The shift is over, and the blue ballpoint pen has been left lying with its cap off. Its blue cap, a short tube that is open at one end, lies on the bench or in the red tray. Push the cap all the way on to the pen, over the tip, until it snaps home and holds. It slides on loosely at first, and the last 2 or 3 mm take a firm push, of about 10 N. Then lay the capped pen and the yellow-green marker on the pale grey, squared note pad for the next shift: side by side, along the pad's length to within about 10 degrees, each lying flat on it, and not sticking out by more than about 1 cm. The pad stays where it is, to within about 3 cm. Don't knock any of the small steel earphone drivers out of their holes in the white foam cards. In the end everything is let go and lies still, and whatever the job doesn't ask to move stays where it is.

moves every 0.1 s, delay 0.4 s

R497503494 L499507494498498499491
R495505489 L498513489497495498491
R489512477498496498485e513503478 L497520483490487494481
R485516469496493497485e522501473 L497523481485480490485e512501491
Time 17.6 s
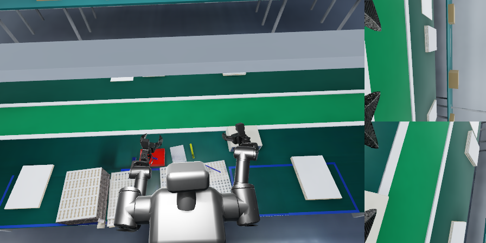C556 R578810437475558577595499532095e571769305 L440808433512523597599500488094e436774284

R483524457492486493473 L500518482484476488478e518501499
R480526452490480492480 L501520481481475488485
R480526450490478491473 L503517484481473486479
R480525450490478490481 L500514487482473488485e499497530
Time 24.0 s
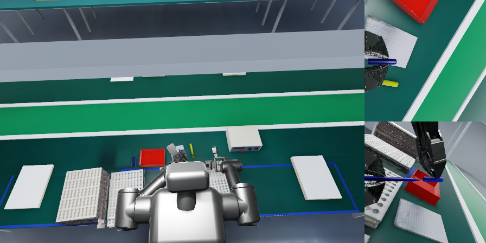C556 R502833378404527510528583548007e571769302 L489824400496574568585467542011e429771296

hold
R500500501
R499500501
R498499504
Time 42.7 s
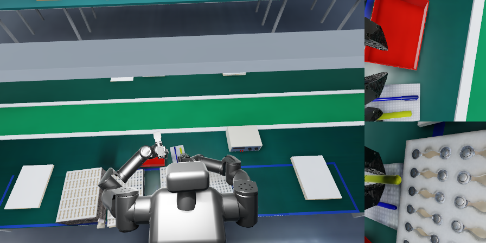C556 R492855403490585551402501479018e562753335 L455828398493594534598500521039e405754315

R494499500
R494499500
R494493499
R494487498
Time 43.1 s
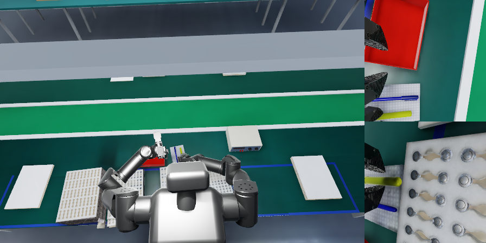C556 R493855404491585552402502480023e562753335 L455828398493594534598500521039e405754315

R499474496500500502506
R506463498501500501505
R519456496502500501515
R529453493501500502513
R535460493501501501509
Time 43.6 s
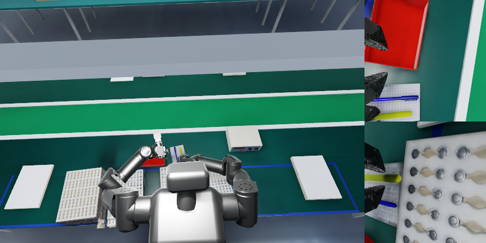C556 R493849400490586550402501479026e569752335 L455828398493594534598500521039e405754315

R533464496
R522475496
R515481499
R506488502
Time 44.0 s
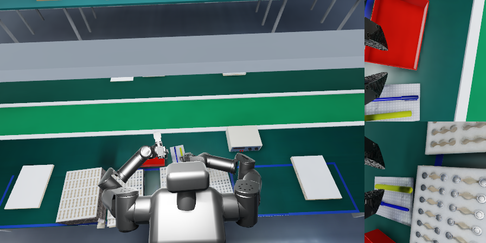C556 R503835396490586551402501479039e582748334 L455828398493594534598500521039e405754315

R500493504
R497495504
R497495504
R497495504
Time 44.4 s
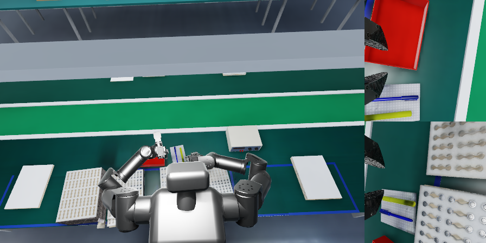C556 R510829394490586551402501480039e591745332 L455828398493594534598500521039e405754315

R497495504
R497496503
R498497502
R499498501
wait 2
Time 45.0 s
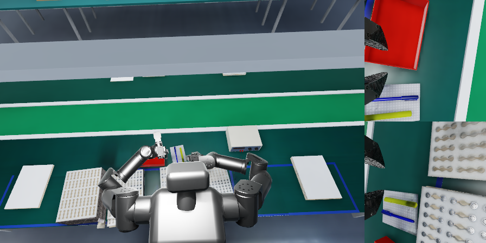C556 R510828395490585551402500480039e592744332 L455828398493594534598500521039e405754315

hold
hold
hold
hold
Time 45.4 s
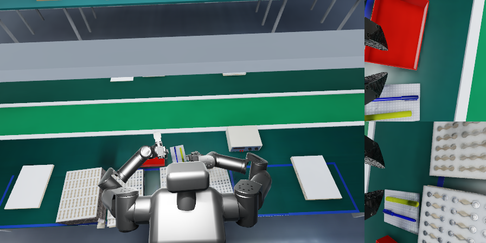C556 R510828395489585552402500480039e592744332 L455828398493594534598500521039e405754315

hold
hold
hold
hold
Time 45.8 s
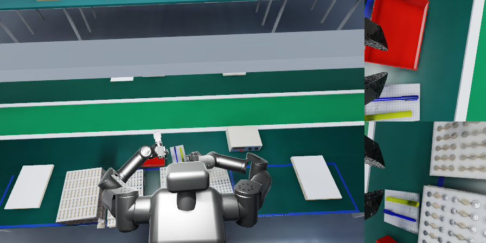C556 R510828395489585552402500480039e592744332 L455828398493594534598500521039e405754315

hold
hold
hold
hold
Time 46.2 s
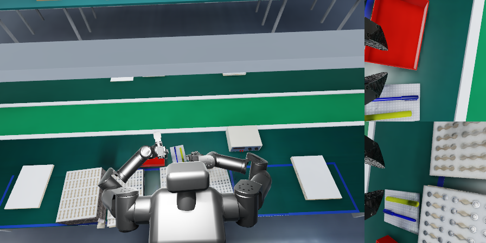C556 R510828395489585552402500480039e592744332 L455828398493594534598500521039e405754315

done
